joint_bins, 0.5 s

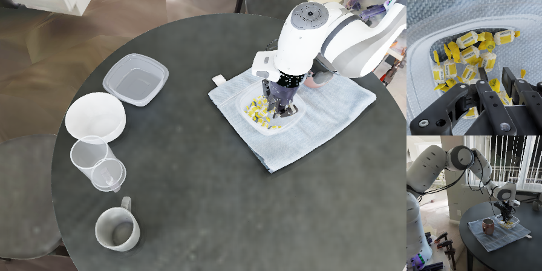R joints 5 44 -10 -95 12 137 2, 681 -49 36, 0 0 -100, 23 97 0, 26. Camera 1140 153 763, -30 -35 -89, -74 67 -1

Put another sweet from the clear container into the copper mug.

127 131 129 128 129 128 127 74
